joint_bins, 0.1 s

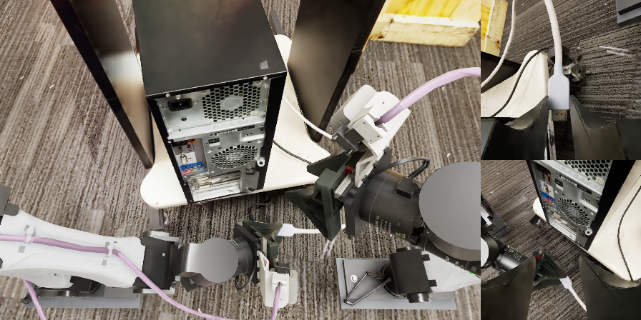R joints 93 51 73 -51 37 23, 80 -72 509, 57 72 -39, 77 -64 -6, 45. L joints -91 82 26 35 -19 36, 70 -65 278, 32 -89 -33, -76 -3 -64, 22. Camera -75 9 895, 43 0 -90, 0 -100 1

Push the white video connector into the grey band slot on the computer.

128 129 127 130 128 128 133 134 115 125 125 139 146 0
